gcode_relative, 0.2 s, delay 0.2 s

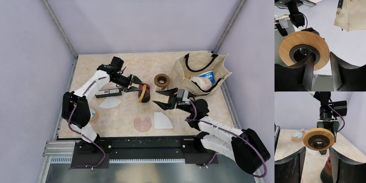R 196 -57 267, 25 92 30, 92 -32 21, 50. L 268 17 240, -16 -84 -51, 93 -30 21, 32. Camera -172 16 942, 51 4 -86, 0 -100 -4

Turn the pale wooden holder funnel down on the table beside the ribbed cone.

T1 G91 G1 X0.0 Y0.0 Z0.0 A0.0 B0.0 C0.0 S50.0
T2 G91 G1 X1.2 Y8.8 Z-13.1 A7.0 B-1.4 C1.0 S0.0
